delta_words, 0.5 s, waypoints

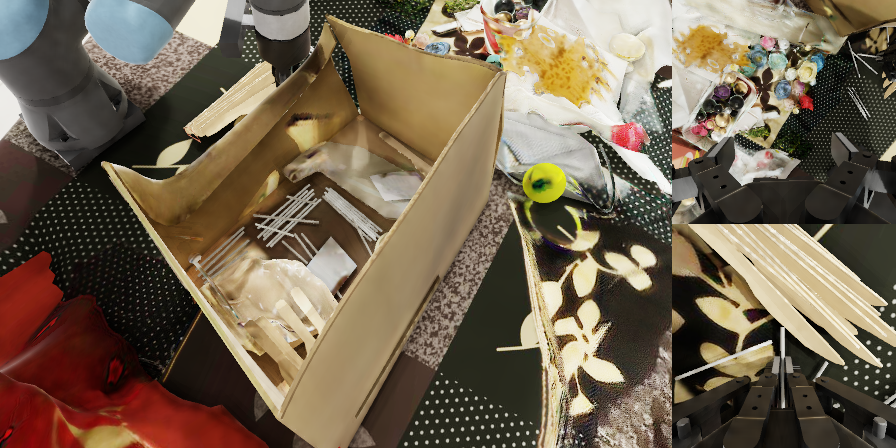R -74 595 531, -1 100 0, 5 0 100, 3. L 173 285 658, 1 100 -3, -99 0 -12, 85. Camera 615, 0 89 45, 100 0 0

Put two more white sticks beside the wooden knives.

R right 26 up 17 away 23 cw 2 close 3 L right 0
